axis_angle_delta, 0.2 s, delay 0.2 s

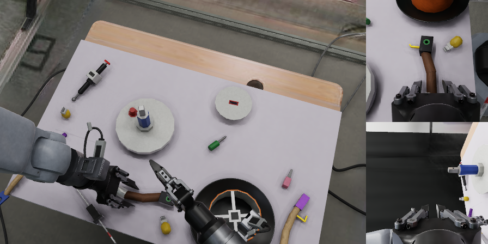R 357 163 199, 51 86 -1, 0 -2 -100, 16. L 310 213 15, 6 -50 -87, -99 -12 -1, 42. Camera 156 30 983, 37 12 -92, 32 -95 0

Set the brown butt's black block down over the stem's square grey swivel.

right rotation: 0.38 0.82 0.44 0.1; gripper: 1.7
left position: 0.2 -0.2 -0.1; gripper: 0.0
